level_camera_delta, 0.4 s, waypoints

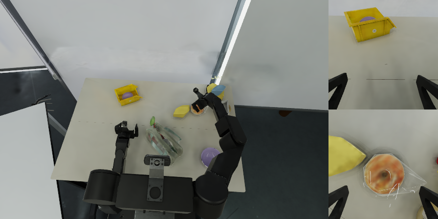R 260 1139 711, -17 92 35, 78 -10 62, 99. L -217 1151 553, 7 38 92, 100 0 -8, 99. Camera 1243, 1 86 50, 100 -1 0

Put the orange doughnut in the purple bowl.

R503548515499501500501
